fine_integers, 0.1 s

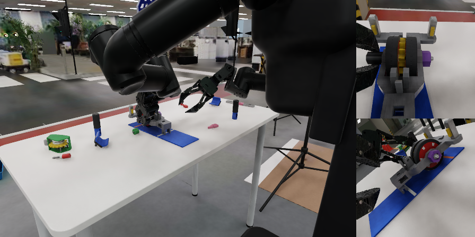R 416 -55 110, 25 81 -53, -67 -25 -70, 40. L 559 61 51, 68 -24 -69, -70 5 -71, 24. Camera -232 644 403, 65 -68 -34, -72 -70 0
41558,-5504,10991,-19221,9252,1728,3964,55860,6065,5139,-16824,19549,-9598,2391

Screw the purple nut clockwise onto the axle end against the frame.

41555,-5499,10990,-19220,9244,1722,3984,55914,6029,5205,-16824,19549,-9598,3435
